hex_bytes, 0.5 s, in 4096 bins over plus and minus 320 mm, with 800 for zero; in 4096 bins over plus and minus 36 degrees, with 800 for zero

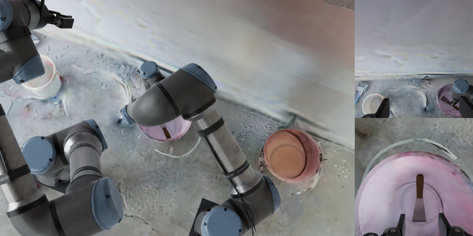R -72 1884 542, 12 96 -25, -91 0 -41, 46. L -346 1140 616, 19 86 48, 93 1 -38, 88. Camera 2173, 0 97 26, 100 0 0

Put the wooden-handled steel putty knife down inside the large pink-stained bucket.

8007FF7FF800800800799800800800800800800000
